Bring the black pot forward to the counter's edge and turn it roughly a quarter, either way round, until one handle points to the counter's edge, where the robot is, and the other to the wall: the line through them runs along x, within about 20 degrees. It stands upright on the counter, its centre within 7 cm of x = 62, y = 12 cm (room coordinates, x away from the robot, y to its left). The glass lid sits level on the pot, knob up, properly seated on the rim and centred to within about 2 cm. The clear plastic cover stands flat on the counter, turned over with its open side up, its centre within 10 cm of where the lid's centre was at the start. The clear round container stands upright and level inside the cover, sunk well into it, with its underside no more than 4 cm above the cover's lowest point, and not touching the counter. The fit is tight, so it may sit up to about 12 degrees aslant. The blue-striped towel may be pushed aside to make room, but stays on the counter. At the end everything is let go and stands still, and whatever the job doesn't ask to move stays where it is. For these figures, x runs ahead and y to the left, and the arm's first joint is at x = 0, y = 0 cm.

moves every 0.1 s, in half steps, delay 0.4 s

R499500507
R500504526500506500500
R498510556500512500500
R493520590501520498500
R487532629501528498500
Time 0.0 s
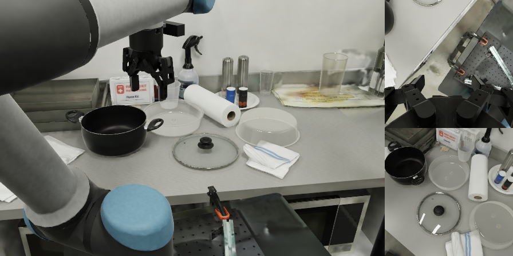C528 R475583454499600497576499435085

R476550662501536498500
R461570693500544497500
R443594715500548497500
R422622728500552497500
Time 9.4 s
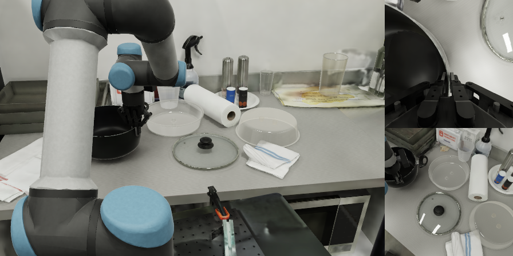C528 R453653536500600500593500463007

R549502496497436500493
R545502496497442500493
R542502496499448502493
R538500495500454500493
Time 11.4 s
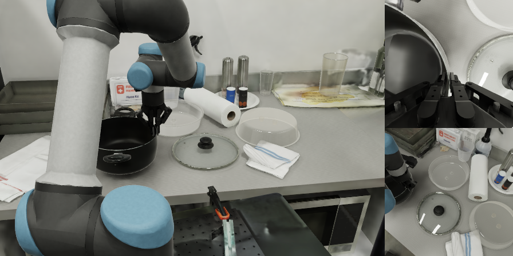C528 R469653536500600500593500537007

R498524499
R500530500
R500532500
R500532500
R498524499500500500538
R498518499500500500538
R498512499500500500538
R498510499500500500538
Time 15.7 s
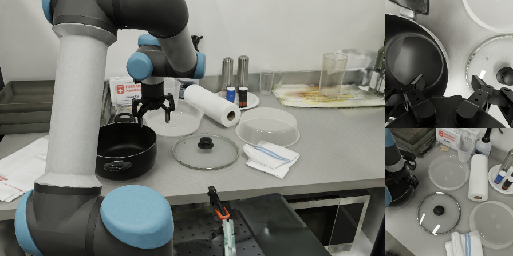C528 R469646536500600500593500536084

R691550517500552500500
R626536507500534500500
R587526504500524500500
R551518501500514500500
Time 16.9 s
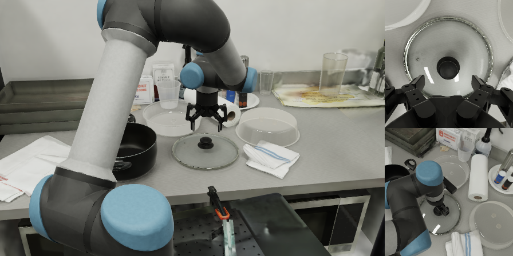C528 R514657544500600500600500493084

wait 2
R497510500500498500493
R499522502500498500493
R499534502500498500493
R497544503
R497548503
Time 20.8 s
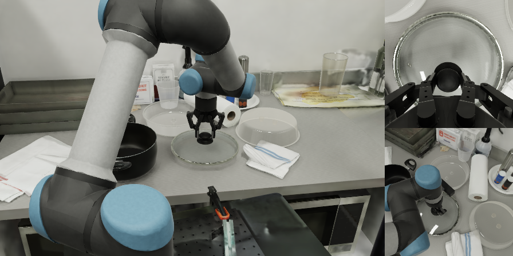C528 R513660542500600499600500493042

R496442502
R492440501
R489440501
R487440503
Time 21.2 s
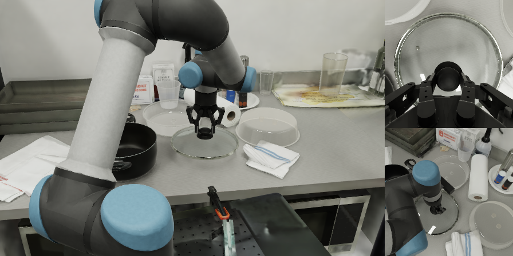C528 R513655541500600499600500493042

R486438501
R489442501
R486442501
R484444500
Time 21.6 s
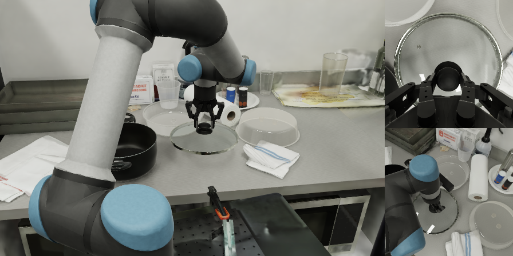C528 R512650541500600499600500493042

R483442499
R482442500
R482442500
R482444500
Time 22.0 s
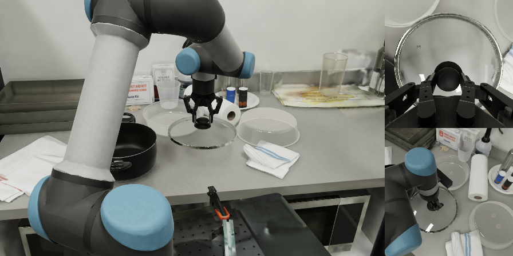C528 R511644540500600499600500493042

R487454500
R492466501
R496474502
R499480504
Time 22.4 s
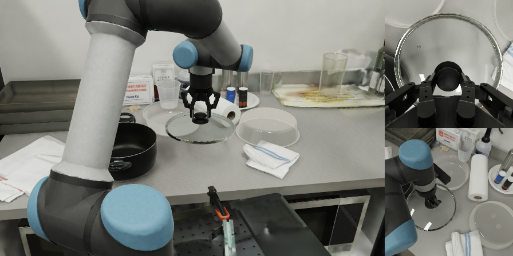C528 R508639540500600499600500493042

R499484504
R499486504
R499486504
R500490503
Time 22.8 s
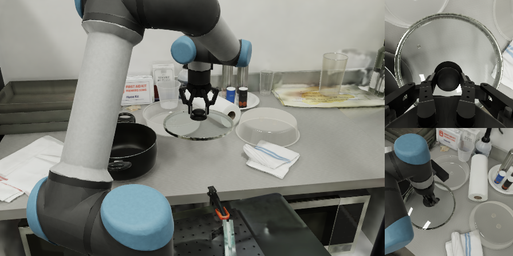C528 R507636539500600499600500493042

R500494503
hold
hold
hold
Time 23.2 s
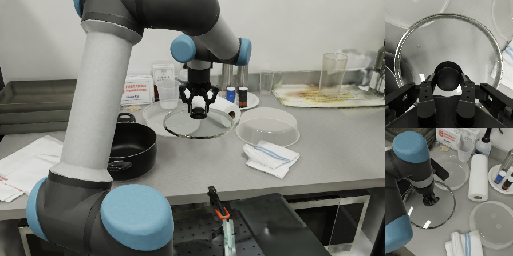C528 R507635540500600500600500493042

hold
hold
hold
hold
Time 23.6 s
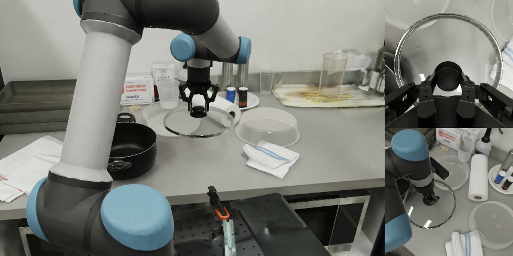C528 R507634540501600500600499493042

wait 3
R488502498
R458502497499506502490
R413502493499512502490
R361502487499520502490
R312502478500528500490
R275502466502534501490
R251500451502536501490
R302500457502528501490
R301500446500530500490
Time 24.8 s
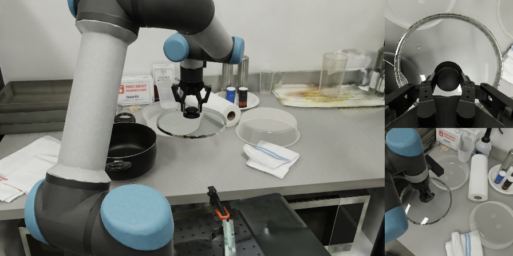C528 R498634540500600499599500489042

R309500439500530500490
R313500432501530498490
R330500433501526498490
R368498444501520498490
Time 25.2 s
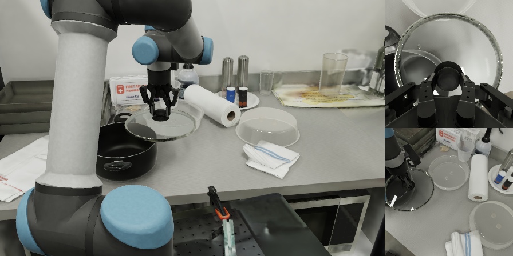C528 R472635535500600500597500476042

R412498459500514500490
R449496474502508501490
R473496486
R486496491
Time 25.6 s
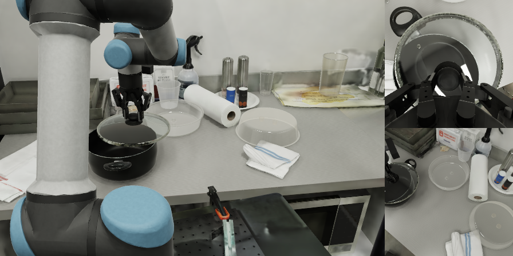C528 R450635528500600499593500464042

R494496495
R495498496
R497498497
hold
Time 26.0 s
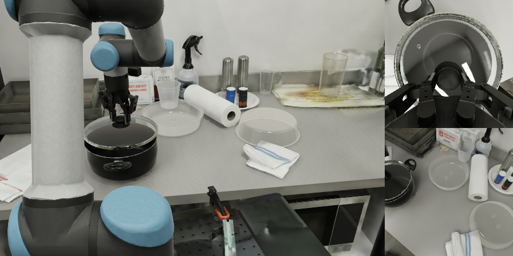C528 R442635525500600500592500460042

hold
hold
hold
hold
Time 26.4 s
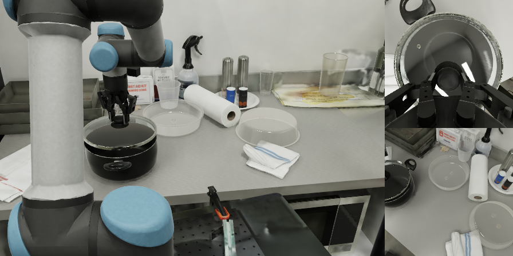C528 R441635524500600500592500460042

R502510501
R502520501
R502528501
R503532500
R501532498
R501532498
R501528498
R501524498
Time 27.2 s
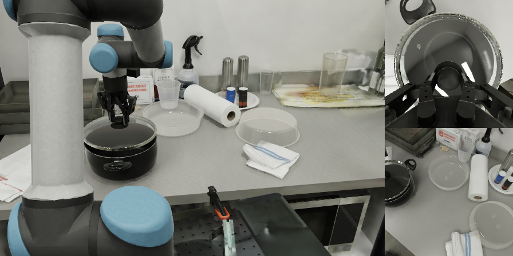C528 R441636524499600501592501460042

R503518500498500499540
R503514500498500499540
R503510500498500499540
R501508498498500499540
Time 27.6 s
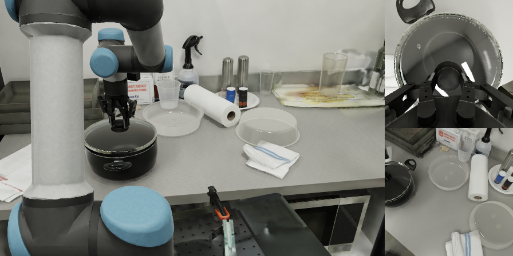C528 R441639524499600501592501460042

R500508500498500499537
R500506500498500499523
R500506500498500499509
hold
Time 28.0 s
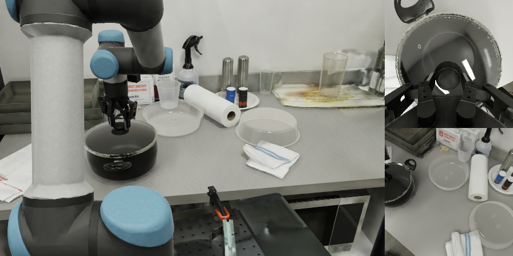C528 R441640524500600501592500460055

hold
hold
hold
hold
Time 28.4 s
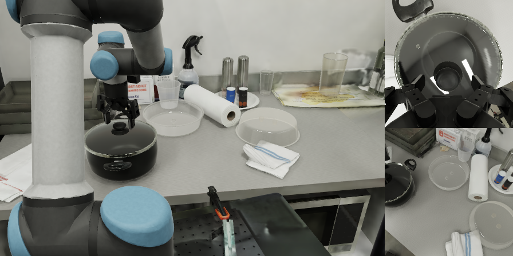C528 R441641524500600500592500460084

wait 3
R500486500
R500474500
R500462500
R500454500
R500452500
R500462500
R500474500
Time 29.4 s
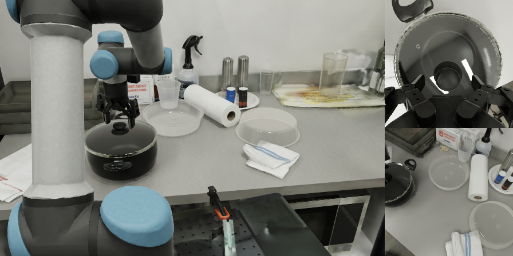C528 R441640524501600499592499460085

R500484500
R500490500
R500494500
R500494503
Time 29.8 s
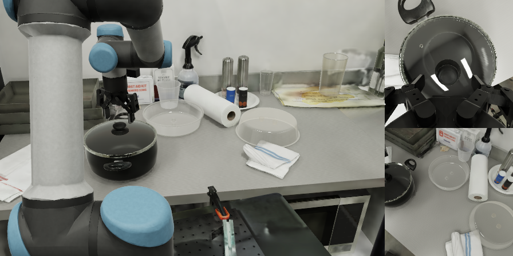C528 R441636524501600499592499460085

R500496503
hold
hold
hold
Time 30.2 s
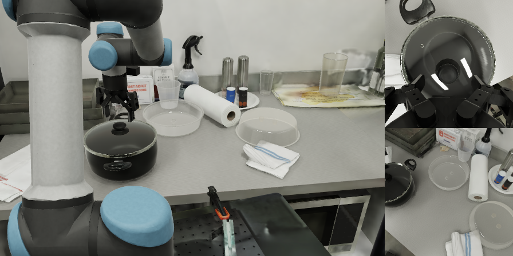C528 R441635524501600499592499460085

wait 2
R514502517502500501500
R556506567509502502500
R625514638516502503500
R714528712526504500500
R695526685521502499500
R655524640516502500500
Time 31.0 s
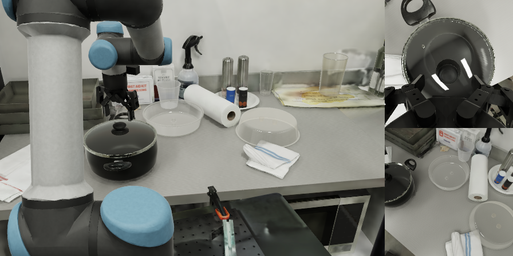C528 R442634525500600500592500460085

R717534662521502496500
R673528621515502497500
R776544664524504493500
R727538627521502494500
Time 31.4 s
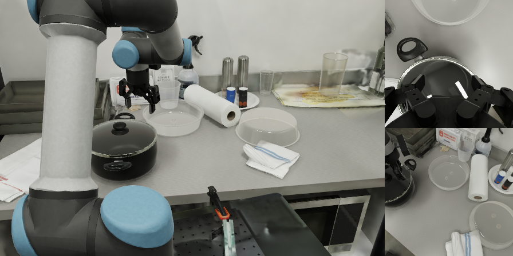C528 R460635544500600508591504459085

R677532593515502494500
R761544608520502491500
R707538579516502493500
R813554594523504485500
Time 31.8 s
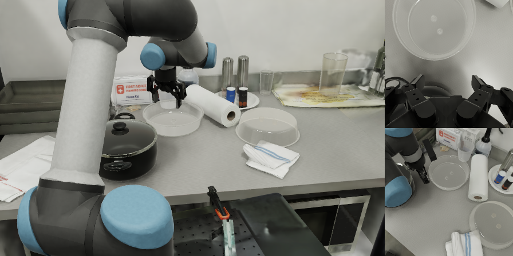C528 R483638562501599516591506459085

R754546568517504488500
R695538546513502490500
R754548540516504487500
R696540526512502489500
